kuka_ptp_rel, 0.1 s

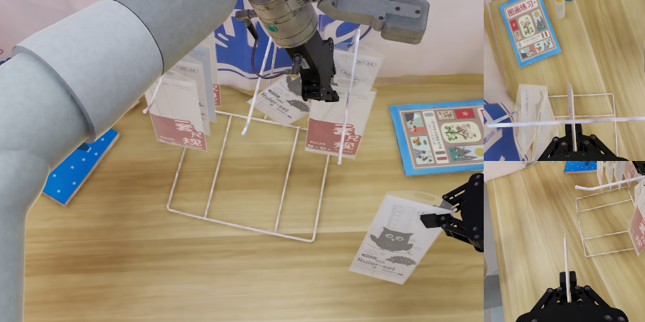R joints 47 82 -55 -109 58 27 60, 344 -173 268, 5 79 -61, 95 -22 -21, 4. L joints -99 2 113 -45 -55 20 -68, 520 -62 246, -7 -43 -90, -99 17 0, 4. Camera 139 42 884, 40 2 -92, 4 -100 0

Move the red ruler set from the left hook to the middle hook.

R: PTP_REL {A1 0.24, A2 -0.42, A3 0.03, A4 0.71, A5 -0.33, A6 0.07, A7 0.53}
R: GRIP(0.0)
L: PTP_REL {A1 -0.03, A2 -0.03, A3 0.09, A4 0.03, A5 -0.09, A6 -0.05, A7 0.00}
L: GRIP(0.0)
